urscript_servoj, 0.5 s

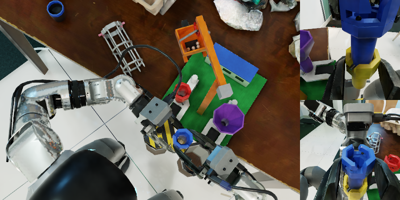R joints -34 -75 53 -10 66 -21 55, 209 -44 185, -1 100 -8, 100 1 -2, 40. L joints -25 38 -38 -5 -33 0 -52, 207 -36 122, -3 -99 -17, -100 2 2, 40. Camera 82 -61 987, 18 16 -97, 66 -75 0
servoj([-0.6001, -1.3059, 0.9326, -0.1788, 1.1578, -0.3704, 0.9629]) # right
rq_move(122) # right
servoj([-0.4354, 0.6576, -0.6545, -0.0817, -0.5801, -0.0046, -0.9140]) # left
rq_move(122) # left

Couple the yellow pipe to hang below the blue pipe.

servoj([-0.4037, -1.4474, 0.9324, -0.4256, 1.0657, -0.4729, 0.5452]) # right
rq_move(255) # right
servoj([-0.1304, 0.6712, -0.6460, -0.4638, -0.4586, 0.1336, -0.3883]) # left
rq_move(255) # left
